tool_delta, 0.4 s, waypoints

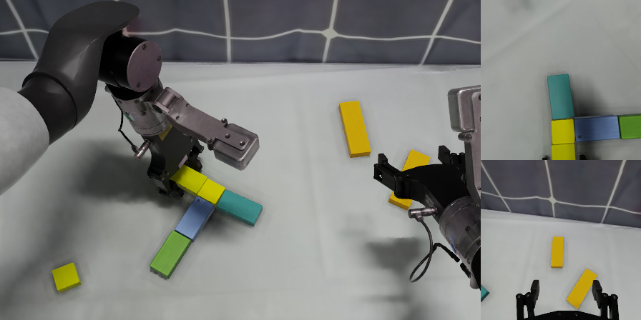R 214 693 345, -13 60 79, 99 2 15, 71. L -81 832 391, 23 97 -13, -51 0 -86, 43. Camera 852, 0 90 45, 100 0 0

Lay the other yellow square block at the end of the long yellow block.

L501501489500500500504
